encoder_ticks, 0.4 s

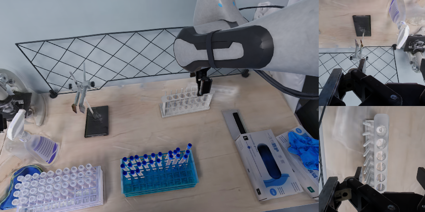R joints 31 16 -17 -113 5 129 -82, 580 -150 160, 0 -2 -100, -100 -6 0, 88. L joints 4 -63 6 -158 2 126 7, 351 357 402, 50 0 -86, 0 100 0, 88. Camera 135 48 735, 54 -7 -84, -13 -99 0
2403,2235,1857,758,2108,3514,1120,88,2090,1326,2115,246,2065,3479,2128,88

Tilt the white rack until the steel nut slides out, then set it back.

2393,2283,1869,791,2139,3529,1097,88,2090,1326,2115,246,2065,3479,2128,88
